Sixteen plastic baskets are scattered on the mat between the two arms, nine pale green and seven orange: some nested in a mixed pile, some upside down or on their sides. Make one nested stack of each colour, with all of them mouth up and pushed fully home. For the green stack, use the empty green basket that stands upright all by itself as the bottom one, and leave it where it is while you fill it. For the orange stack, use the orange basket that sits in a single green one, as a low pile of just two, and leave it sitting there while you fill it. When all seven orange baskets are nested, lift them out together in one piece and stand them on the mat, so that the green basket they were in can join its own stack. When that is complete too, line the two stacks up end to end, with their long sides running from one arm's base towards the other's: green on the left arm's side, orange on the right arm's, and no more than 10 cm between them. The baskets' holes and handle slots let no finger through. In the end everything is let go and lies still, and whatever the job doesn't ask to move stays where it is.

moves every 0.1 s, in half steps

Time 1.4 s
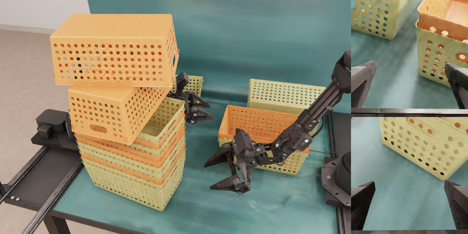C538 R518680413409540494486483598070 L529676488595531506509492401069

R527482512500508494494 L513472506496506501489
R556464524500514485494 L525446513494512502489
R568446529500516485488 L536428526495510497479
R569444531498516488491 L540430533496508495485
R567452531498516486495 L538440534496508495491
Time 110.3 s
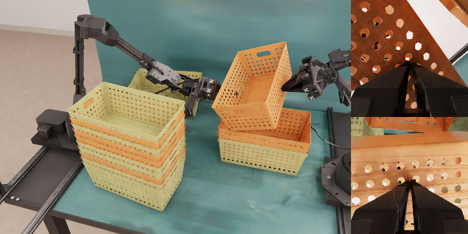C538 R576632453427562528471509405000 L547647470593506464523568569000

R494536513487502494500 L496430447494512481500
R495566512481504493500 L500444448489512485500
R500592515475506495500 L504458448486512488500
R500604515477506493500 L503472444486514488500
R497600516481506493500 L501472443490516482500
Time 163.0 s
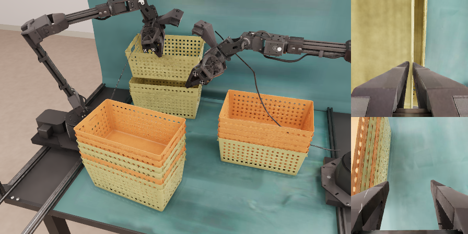C538 R504627458429569517537515592041 L483635517523597512481516403001

R429476474508502506500 L497548499
R428476471508500506500 L497550499
R423476470509502508500 L497552499
R428474471507502508500 L497550499
R429474468507502508500 L497554499
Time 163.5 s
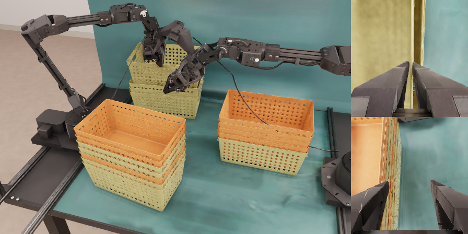C538 R489628453430568520540514591041 L484645517523597511481516403001

R433474469509502508500 L497558499
R440472471509502508500 L496556499
R457470476507500508500 L497546499
R466468479507500508500 L497544499
R472468486507500508500 L497542499
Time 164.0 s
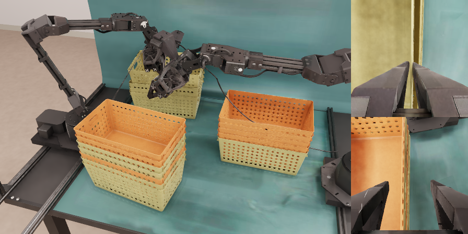C538 R478629449430567523541512590041 L484653517524596512481517403001

R474468485507500508500 L496540499
R480466483505500509500 L496536499
R482466485505500509500 L496532499
R484466484505500509500 L496530499
R485468486505500509500 L496530499
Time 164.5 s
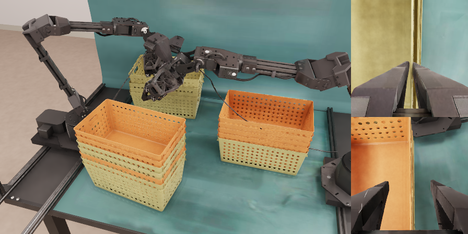C538 R475630448430567525542512590041 L484658517524596512480517403001

R483466487505500509500 L496530499
R488466487505498509500 L497524499
R492464488505498509500 L496520499
R497460490505498509500 L496516499
R497462490505498509500 L496512499
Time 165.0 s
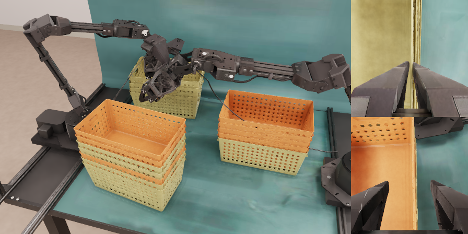C538 R473630447429566525543512590041 L484660517524596512481516403001

R497460490505498509500 L496512499
R497462490505498509500 L496512499
R499466492504498507500 L496510499
R500474494 L497506499
R504478499 L499504498
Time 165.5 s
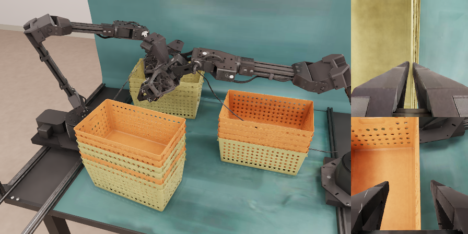C538 R472628446428564525541511590041 L483661517523597511481515403001

R504482501
R503486501
R503492501
hold
hold
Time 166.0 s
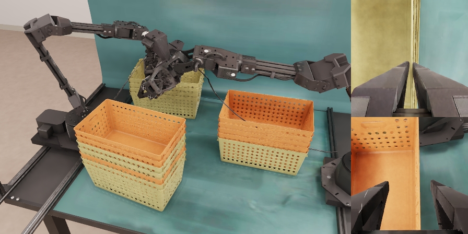C538 R472626446427563526541511591041 L483662517523597511481515403001

hold
hold
hold
R501530504
R500562506
R500564506
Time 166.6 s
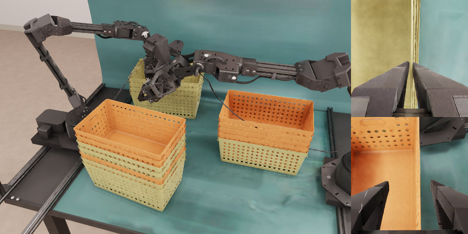C538 R472630446426562525541511591041 L483662517523597511481515403001

R502574506499500496493
R504582505499500498493
R502576508499500498491
R504560507499502498494
R504540507
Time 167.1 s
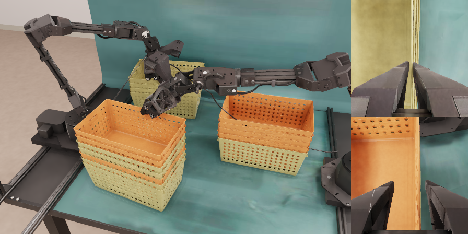C538 R472641446426562525540512591030 L483662517523597511481515403001

R504528507
R504520507
R504518505
R504520505
R502514506
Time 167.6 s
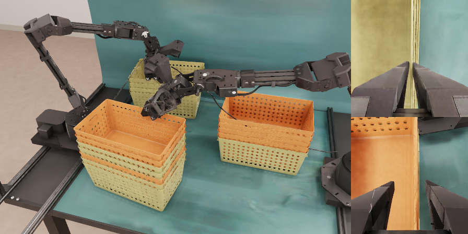C538 R473643446426562525541512591030 L483662517523597511481515403001

R502510506499500498470
R501512504501500497470
R501508502499500498484
R499506498
R500506500
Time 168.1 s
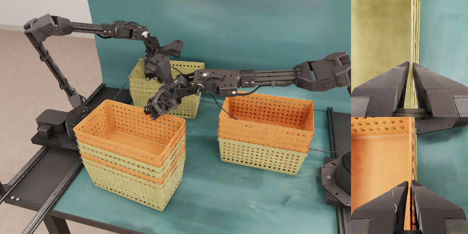C538 R473643447426563526541512590002 L483662517523597511481515403001

R499506498
R500490500
R500472500
R499454498
R497434499
R496408501
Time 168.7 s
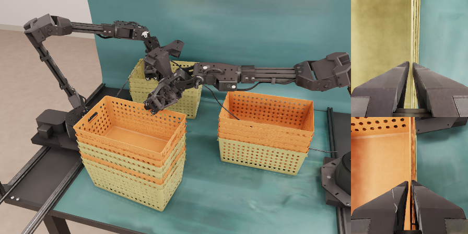C538 R473637447428565525541511590002 L483662517523597510481515403001

R496390501
R497388499
R498394501
R497432499
R497466499
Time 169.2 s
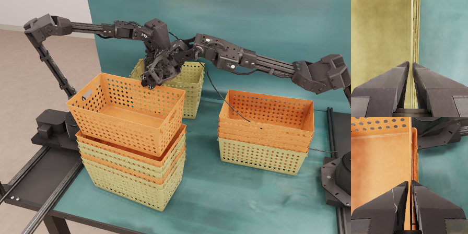C538 R473619447427564525541511590002 L483662517523597510481515403001

R496486499
R496490499
R497488499
R498488501
R497490499
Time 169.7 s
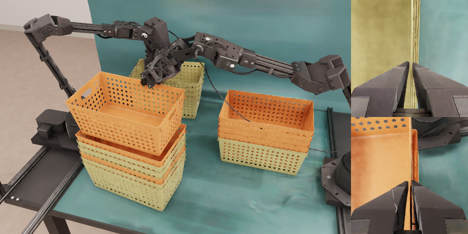C538 R473618447427564525541511590002 L483662517523597510481515403001

R498494501
R499496503
hold
hold
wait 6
R526488510500498500499
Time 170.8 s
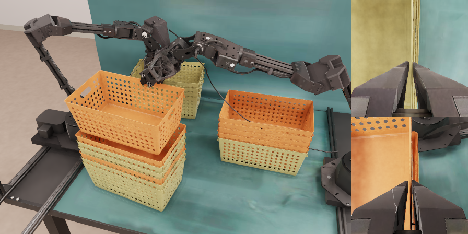C538 R473618447427563525541511591002 L483662517523597510481515403001

R549478522498496501499
R552470523
R563458526497498505499
R573462525497496505499
R581460524497496505499
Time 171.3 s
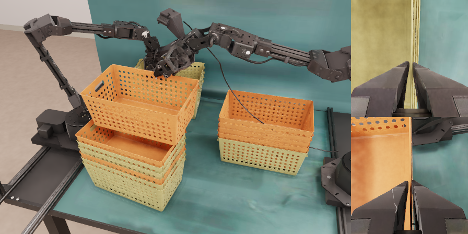C538 R484614453426563522538513592002 L483662517523597510481515403001

R561470520
R562476518499498503499
R570482515
R579480519499496503499
R562482516
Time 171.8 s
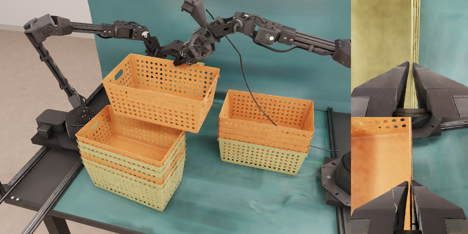C538 R498609458424562520535513593002 L483662517523597510481515403001

R562488516497498503499
R569496514
R581492516498496501499
R561492514
R561498512
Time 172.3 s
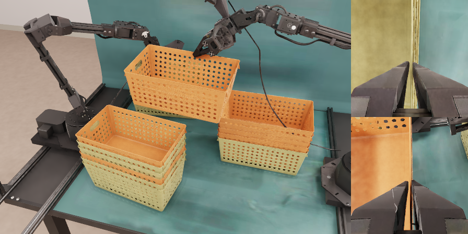C538 R512606463423560519534513593002 L483662517523597510481515403001

R568504510
R579506510495496497499
R561506512
R562510512
R568512510
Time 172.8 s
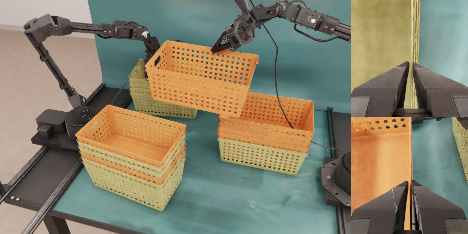C538 R526604466422560518532513594002 L483662517523597510481515403001

R579512510496498499499
R560510510
R559516508
R563520505494496496499
R576520509494496496499
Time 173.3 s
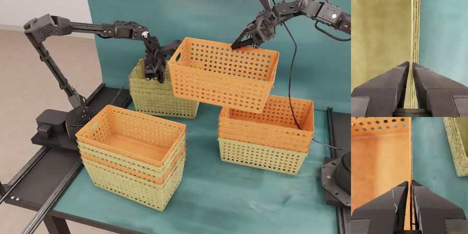C538 R541604470422560518531512594002 L483662517523597510481515403001

R557518509493500498499
R555524508491500499499
R562526503493498498499
R576528509493498498499
R555526508493500498499
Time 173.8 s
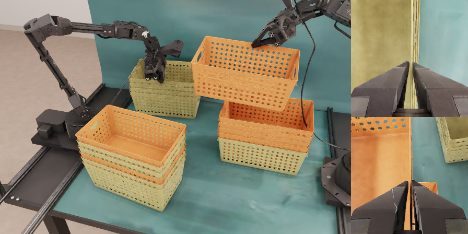C538 R556605473422560519531511594002 L483662517523597510481515403001

R552532504491500499499
R558538503491496499499
R572542509491498499499
R553534508489500499499
R540546502490500501499
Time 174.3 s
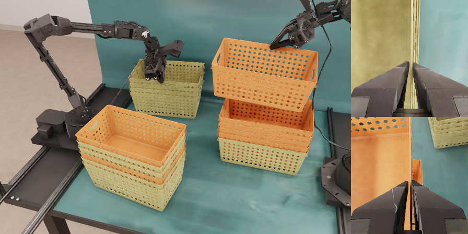C538 R570608475422560519531510595002 L483662517523597510481515403001

R539562498490496501499
R539562502490498501499
R523568501488500502499
R504572499488500502499
R494578496488498502499
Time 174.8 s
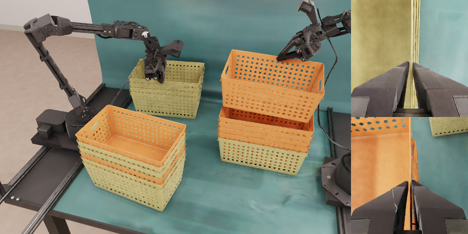C538 R576619476422560519531510595002 L483662517523597510481515403001

R492576494490498501499
R492578494490498503499
R494582494490498501499
R492586494488498502499
R492584494488500502499
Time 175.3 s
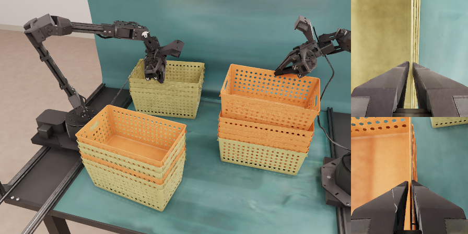C538 R576633476422560519530509595002 L483662517523597510481515403001

R494576494488500502499
R493556492488498502499
R491548492488498502499
R493548490488498502499
R493548490488498502499
